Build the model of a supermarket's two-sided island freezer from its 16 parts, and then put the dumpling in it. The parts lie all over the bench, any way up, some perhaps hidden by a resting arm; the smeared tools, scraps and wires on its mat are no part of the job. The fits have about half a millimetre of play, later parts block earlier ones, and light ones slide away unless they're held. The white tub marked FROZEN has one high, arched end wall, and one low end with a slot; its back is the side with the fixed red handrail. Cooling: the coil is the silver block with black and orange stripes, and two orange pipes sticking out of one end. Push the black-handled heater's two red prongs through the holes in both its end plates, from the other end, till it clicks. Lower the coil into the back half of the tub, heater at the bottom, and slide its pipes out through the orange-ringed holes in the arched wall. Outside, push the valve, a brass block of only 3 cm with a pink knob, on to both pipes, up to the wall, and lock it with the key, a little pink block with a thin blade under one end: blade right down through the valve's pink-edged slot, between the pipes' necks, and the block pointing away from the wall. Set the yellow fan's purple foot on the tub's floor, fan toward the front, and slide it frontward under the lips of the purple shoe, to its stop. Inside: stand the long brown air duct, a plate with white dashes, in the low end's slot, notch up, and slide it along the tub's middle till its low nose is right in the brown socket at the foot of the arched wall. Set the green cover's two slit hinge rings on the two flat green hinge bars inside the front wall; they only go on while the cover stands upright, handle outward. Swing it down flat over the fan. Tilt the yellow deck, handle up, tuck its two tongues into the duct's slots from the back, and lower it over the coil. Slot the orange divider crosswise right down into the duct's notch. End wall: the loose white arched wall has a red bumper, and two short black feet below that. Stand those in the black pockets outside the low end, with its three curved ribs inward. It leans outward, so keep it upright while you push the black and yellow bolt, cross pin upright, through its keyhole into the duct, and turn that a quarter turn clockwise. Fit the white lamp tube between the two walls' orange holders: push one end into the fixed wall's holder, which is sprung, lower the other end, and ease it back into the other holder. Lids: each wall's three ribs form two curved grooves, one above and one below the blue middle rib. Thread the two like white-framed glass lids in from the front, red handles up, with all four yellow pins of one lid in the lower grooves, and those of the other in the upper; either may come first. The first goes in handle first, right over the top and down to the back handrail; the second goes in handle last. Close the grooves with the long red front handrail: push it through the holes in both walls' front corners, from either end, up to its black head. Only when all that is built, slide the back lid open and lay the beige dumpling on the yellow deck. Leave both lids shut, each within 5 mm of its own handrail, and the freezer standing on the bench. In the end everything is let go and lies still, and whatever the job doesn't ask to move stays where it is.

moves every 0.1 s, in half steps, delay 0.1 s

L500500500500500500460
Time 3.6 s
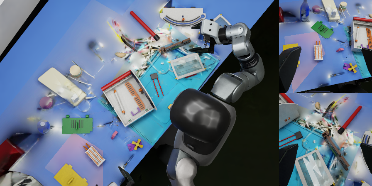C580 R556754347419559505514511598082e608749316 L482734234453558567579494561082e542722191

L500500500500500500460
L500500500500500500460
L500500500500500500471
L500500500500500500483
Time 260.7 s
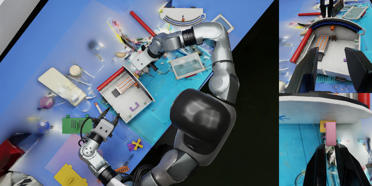C580 R512784329465586463437508578011e568728344 L487764286549536579581516443035e496741217

hold
hold
R502504499
hold
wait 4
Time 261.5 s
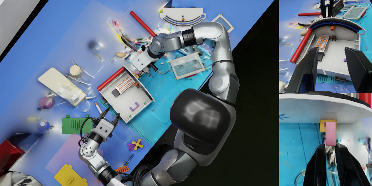C580 R512784329465586463437507577011e568728344 L487764286549536579581516443035e496741217

R498502497
R495504496
R495506496502502499491
R497508499
R497506499502506499491
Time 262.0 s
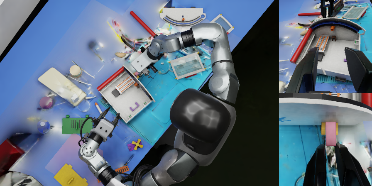C580 R511785328465586463437507577011e568729344 L487764286549536579581516443035e496741217

R496504498
R495506496
R494504494499504498491
R496504498
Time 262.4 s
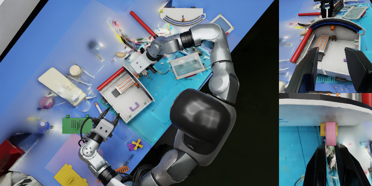C580 R510786328465587465438506578011e567730344 L487764286549536579581516443035e496741217

hold
hold
hold
hold
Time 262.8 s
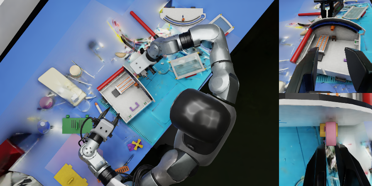C580 R510787328465587466439506579011e566730344 L487764286549536579581516443035e496741217

hold
R498496501
hold
hold
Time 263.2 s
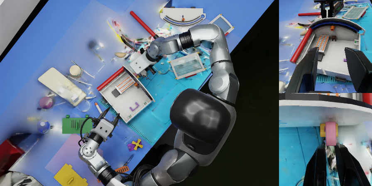C580 R510787328465587466439507579011e566730344 L487764286549536579581516443035e496741217

hold
R500502500
R500504500
R500508500
R502508499
R502510499
R503512501497500499491
R503510501
